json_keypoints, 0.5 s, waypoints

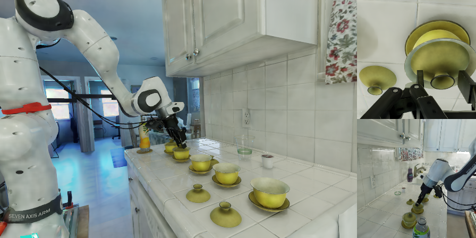R 543 102 80, 40 1 -91, -4 100 0, 46. Camera 149 -623 280, 47 88 -9, 88 -47 -5
{"arm": {"points": [495.0, 100.9, 189.5, 544.7, 69.3, 79.9, 542.2, 135.4, 79.7]}}

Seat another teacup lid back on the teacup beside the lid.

{"arm": {"points": [496.5, 101.9, 207.4, 546.3, 70.1, 97.8, 543.6, 136.4, 97.4]}}
